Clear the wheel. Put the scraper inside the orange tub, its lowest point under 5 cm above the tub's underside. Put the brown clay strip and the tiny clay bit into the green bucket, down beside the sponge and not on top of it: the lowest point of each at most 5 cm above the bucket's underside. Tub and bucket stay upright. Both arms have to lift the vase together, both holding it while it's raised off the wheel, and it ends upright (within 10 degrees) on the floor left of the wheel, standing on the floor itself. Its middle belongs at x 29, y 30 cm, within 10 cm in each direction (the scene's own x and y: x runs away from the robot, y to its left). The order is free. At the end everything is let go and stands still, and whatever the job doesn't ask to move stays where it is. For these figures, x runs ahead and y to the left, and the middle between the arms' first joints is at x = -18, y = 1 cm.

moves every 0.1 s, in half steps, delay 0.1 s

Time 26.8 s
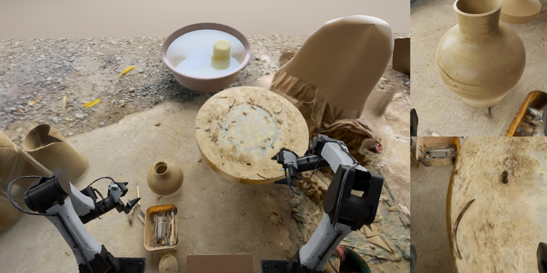C560 R570718334426567504502496600098 L416761324562548561570500429098

R505496485487500504500
R503496483487502504500
R503496483487502504500
R503496483487502504500
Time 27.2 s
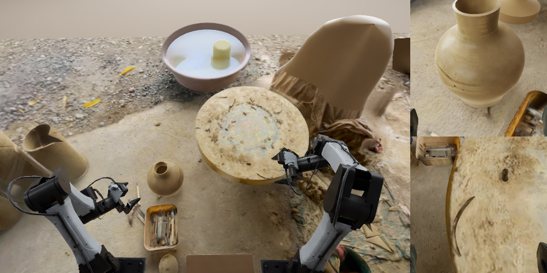C560 R570718334425567504501496600098 L416761324563548561570499429098

R503496483487502504500
R503496483487502504500
R503496483487502504500
R503496483487502504500
R501496484487502504500
R502494486489502504500
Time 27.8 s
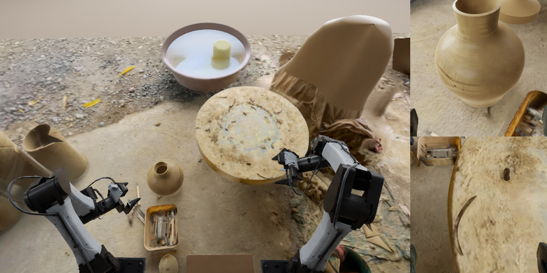C560 R571718333425566503501497600098 L416761324563548561570499429098

R500494488489502504500
R500496488489502504500
R500496488490502504500
R500496488490502504500
R500496488490502504500
R500496488490502504500
R500496488490502504500
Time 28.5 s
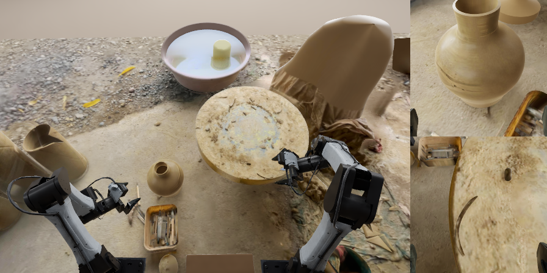C560 R571718333425566502501498600098 L416761324563548561570499429098

R500496490490502502500
R501496492492502501500
R501498496
hold
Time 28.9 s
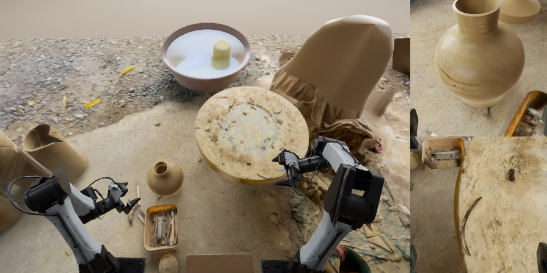C560 R571717332424565501502501600098 L416761324563548561570499429098

hold
hold
R498504498498500500460
R493508497498500500460
